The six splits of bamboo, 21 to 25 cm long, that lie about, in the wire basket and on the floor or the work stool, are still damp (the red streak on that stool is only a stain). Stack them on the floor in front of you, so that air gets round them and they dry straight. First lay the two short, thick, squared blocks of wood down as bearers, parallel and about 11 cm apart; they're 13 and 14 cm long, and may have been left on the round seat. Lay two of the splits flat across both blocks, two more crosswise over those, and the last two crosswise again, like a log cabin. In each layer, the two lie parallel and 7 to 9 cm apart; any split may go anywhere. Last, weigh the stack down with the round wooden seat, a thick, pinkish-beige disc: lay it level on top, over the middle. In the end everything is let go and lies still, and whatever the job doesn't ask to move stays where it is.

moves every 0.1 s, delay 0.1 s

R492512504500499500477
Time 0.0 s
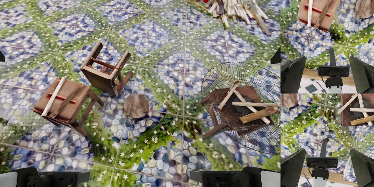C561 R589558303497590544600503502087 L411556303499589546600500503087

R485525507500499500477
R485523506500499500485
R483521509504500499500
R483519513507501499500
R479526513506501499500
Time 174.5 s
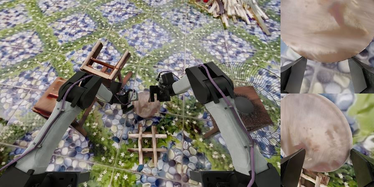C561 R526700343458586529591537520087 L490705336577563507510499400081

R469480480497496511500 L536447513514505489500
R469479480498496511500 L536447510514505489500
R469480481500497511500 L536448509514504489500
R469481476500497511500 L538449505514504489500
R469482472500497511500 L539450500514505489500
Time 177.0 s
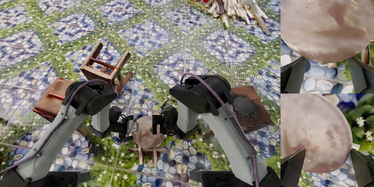C561 R527694292464587534593534511087 L491698289578563499500498400081

R464483503509504521500 L524482500513501488500
R463482507509504522500 L524481503513501488500
R462482511510503522500 L524481506513501488500
R462482510510503522500 L524481505512501488500
R461481510509502522500 L523482505511501488500
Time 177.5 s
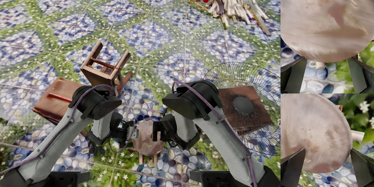C561 R528696284465587535594534509087 L492699282578563497497498400081

R461480515509502522500 L523481509512500488500
R461480517510502522500 L523481510512500488500
R461482517510501522500 L523482511512500488500
R461483515509501521500 L523484510512500489500
R461483516509501521500 L523484510511500489500
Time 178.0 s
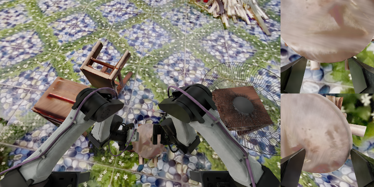C561 R528697280466587535594534508087 L492700279578563496496498400081

R461481519509501522500 L523482513512500489500
R461480522510501522500 L523481515512499489500
R461479523510502522500 L523481516512499488500
R461479523510501522500 L523481517512499488500
R460478524510501522500 L523481517512499488500
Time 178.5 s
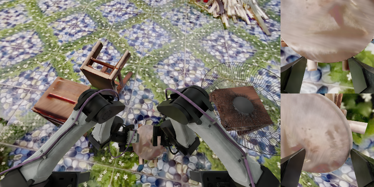C561 R528697279466588534594533508087 L492701277578563495495498400081

R460479524510501522500 L523480517512499489500
R461479524510501522500 L523480517512499489500
R461479524510501522500 L523480517512499489500
R460481524510502522500 L523483517512499488500
R460483525511502523500 L523485517512499488500
R458485526511502523500 L525487519513499488500
R457486529511502523500 L527487521513499488500
R457488531511502523500 L527488522513499488500
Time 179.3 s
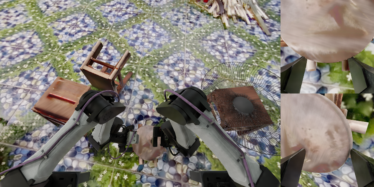C561 R528698278465587534594534508087 L492702277578562495495499400081

R457488532512502523500 L527488523513499488500
R459489531511502522500 L526489523513499488500
R462488530511503521500 L525489523513498489500
R462486530511503521500 L525487523513498489500
R465485529511503520500 L524486522512498490500
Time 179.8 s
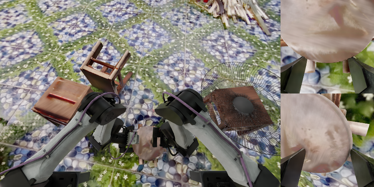C561 R528702278465587534594534507087 L492705277578563495495499400081

R466486528510503519500 L522487521512498490500
R469487527510504518500 L521488520511497491500
R471488527510504517500 L519489519511497492500
R472488526509504517500 L518489519511497492500
R471488527509504517500 L518489519511497492500
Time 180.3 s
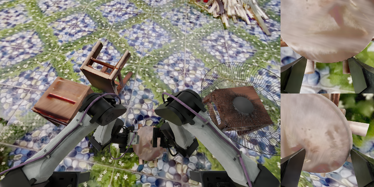C561 R528703278465587534594534507087 L492705277578563495495499400081

R471487527510504517500 L518489519511497492500
R471487527510504517500 L518488519511497492500
R471487527510504517500 L518488519511497492500
R471487527510504517500 L518488519511497492500
R471487527510504517500 L518488519510497492500
R471487527510504517500 L518488520510497492500
R471487527509504517500 L518488520510497492500
R471487528510504517500 L518489519510497492500
R471487528510504518500 L518490518510497492500
R472487529510504518500 L517492517510497492500
R472488529510504518500 L516493516510497493500
R474488528510504517500 L515495515509496494500
R476489527510504517500 L514496514508496494500
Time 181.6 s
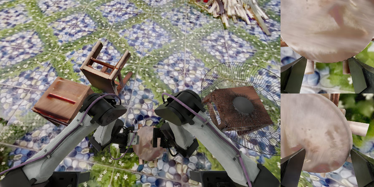C561 R528703278465587534594535507087 L492706277578563496495499400081

R479490526509504516500 L512498512508496495500
R481491525509504515500 L511499511507496496500
R483492523508504514500 L510500511507496497500
R483492523509503514500 L510500511507496497500
R483492523509503514500 L510500511507496497500
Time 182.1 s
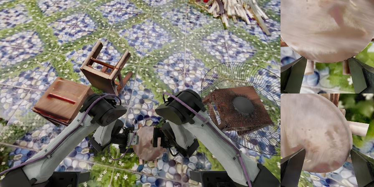C561 R528703278464587534593536506087 L492706276578562496496499400081

R482492523509503513500 L510500511507496497500
R482492523509503513500 L510500511507496497500
R482492523509503513500 L510500511507496497500
R482492523509503513500 L510500511507496497500
R482492523509503513500 L510500511507496497500
R482492523509503513500 L510500511507496497500
R493497517507504507500 L502505507505495501500
R504502512505505502500 L493510502502494504500
R513506507503505498500 L486514497500493507500
R522509501502506494500 L479518493498492509500
R529511498501506491500 L474520490496492511500
R536513494499507488500 L469523487495491513500
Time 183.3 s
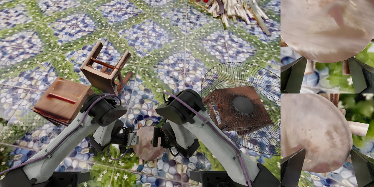C561 R529703278464587534593537506087 L492706276579562496496499400081

R536506500501507489500 L468514492497491512500
R539499505502507490500 L466506497498491511500
R539490509502506491500 L463495498498492510500
R538484515502505492500 L462483500499494508500
R535476519502503493500 L462469501499497506500
R536473518501501493500 L465460500499500504500
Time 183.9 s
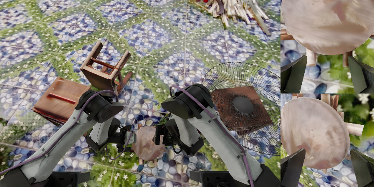C561 R530696282461585536591540506087 L489701279579562499499500400081

R540473512498501492500 L463458495497501504500
R542476507496500491500 L461460489495502505500
R541484500494500490500 L462469483493503506500
R540490495492500489500 L463476478492503506500
R538504487491501487500 L468493473490502508500
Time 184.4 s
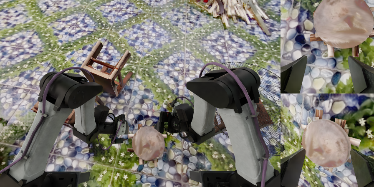C561 R531678294452578541587547512087 L484678288583555502497509400081

R537514482490503486500 L472507468488500509500
R536522479490504486500 L475516466487499510500
R535523481491505486500 L476517468488498510500
R534521484493506487500 L476516470489497510500
R534520485494506487500 L476516471489497510500
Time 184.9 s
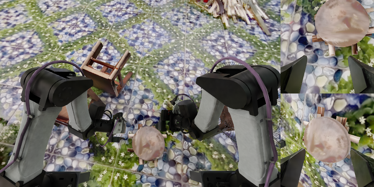C561 R532675293451579536587547514087 L482674287584554499493509401081

R531518488495506488500 L479515476490497510500
R525516490496505489500 L484512486494497508500
R517513495498504492500 L490510494497497506500
R510507499500503494500 L493507496498498504500
R506503501500502497500 L496505498499499503500
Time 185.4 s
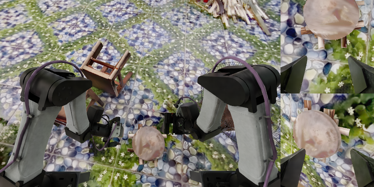C561 R539679290460585533591540508087 L477677281580560496494501400081

R502500502 L497504498
L498503498
R499499502 L500502498
R499499502 L500501499
R498499502
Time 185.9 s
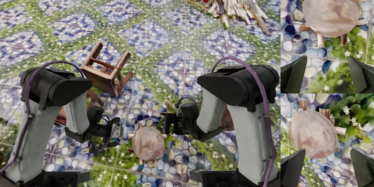C561 R541680290462586534592538507087 L476678281579561496495500400081

R498499501
R498499501
hold
R498499501
hold
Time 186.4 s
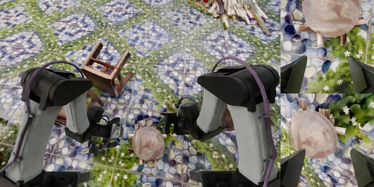C561 R541680290463586534592538507087 L476678281579561496495500400081

hold
hold
hold
hold
hold
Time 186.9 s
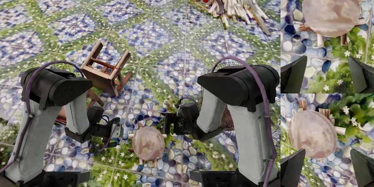C561 R541680290463586534592538507087 L476678281579561496495500400081

hold
hold
hold
hold
hold
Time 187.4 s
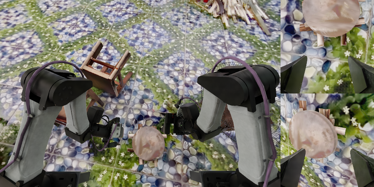C561 R541680290463586534592538507087 L476678281579561496495500400081

done
